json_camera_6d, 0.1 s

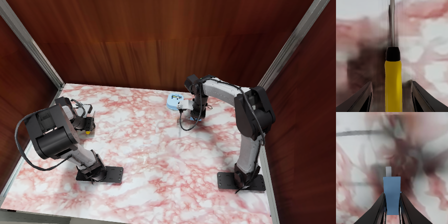R 142 29 917, -2 58 81, 16 -80 58, 19. L -412 73 944, 3 23 97, 100 4 -4, 49. Camera 849, 0 -54 -84
{"right": {"position": [0.142, 0.029, 0.917], "rotation": [-0.987, -0.140, 0.076, 0.158, -0.802, 0.577], "gripper": 0.019}, "left": {"position": [-0.412, 0.073, 0.944], "rotation": [0.045, -0.972, 0.232, 0.998, 0.037, -0.041], "gripper": 0.049}}

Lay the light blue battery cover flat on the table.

{"right": {"position": [0.173, -0.005, 0.922], "rotation": [-0.991, -0.132, 0.005, 0.113, -0.831, 0.545], "gripper": 0.007}, "left": {"position": [-0.412, 0.074, 0.944], "rotation": [0.045, -0.972, 0.233, 0.998, 0.037, -0.041], "gripper": 0.050}}
